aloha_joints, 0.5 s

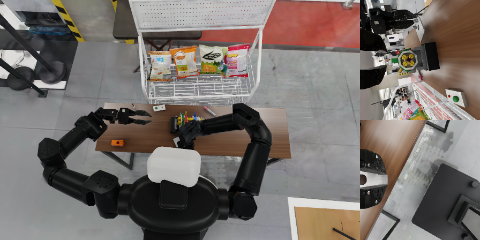R joints 83 -159 -55 -110 27 -20 54, 283 -35 55, -2 0 -100, -47 88 1, 20. L joints -56 69 -84 -87 -128 27 52, 425 175 189, 9 -93 -36, 98 2 19, 23. Camera 4 -26 1327, 35 2 -94, 5 -100 -1
[-0.975, 1.197, -1.462, -1.521, -2.240, 0.479, 0.915, 0.23, 1.452, -2.774, -0.952, -1.923, 0.469, -0.346, 0.940, 0.20]

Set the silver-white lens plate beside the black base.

[-0.975, 1.197, -1.462, -1.521, -2.240, 0.479, 0.915, 0.23, 1.493, -2.861, -0.997, -1.821, 0.451, -0.386, 0.956, 0.00]
